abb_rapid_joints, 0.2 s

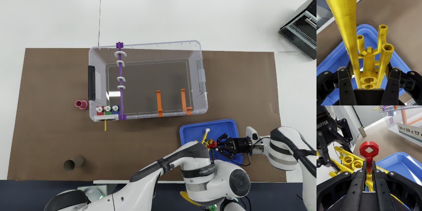R joints 16 3 -37 -149 66 87 -129, 355 -276 124, -7 98 -19, 90 -2 -43, 12. L joints -37 34 -42 -84 19 105 137, 273 -203 124, -10 7 -99, 57 82 0, 57. Camera 460 4 891, 13 -1 -99, 1 -100 1
T_ROB_R: MoveAbsJ [16.3,3.3,-37.3,-148.5,65.8,87.0,-128.6], vmax, fine, tool0;
T_ROB_R: g_MoveTo 12.1;
T_ROB_L: MoveAbsJ [-37.0,34.2,-42.3,-83.7,19.4,104.7,137.3], vmax, fine, tool0;
T_ROB_L: g_MoveTo 57.1;

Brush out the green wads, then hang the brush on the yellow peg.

T_ROB_R: MoveAbsJ [16.1,0.8,-38.1,-146.6,64.4,86.2,-124.7], vmax, fine, tool0;
T_ROB_R: g_MoveTo 0.1;
T_ROB_L: MoveAbsJ [-37.0,34.2,-42.3,-83.7,19.5,104.7,137.1], vmax, fine, tool0;
T_ROB_L: g_MoveTo 16.1;
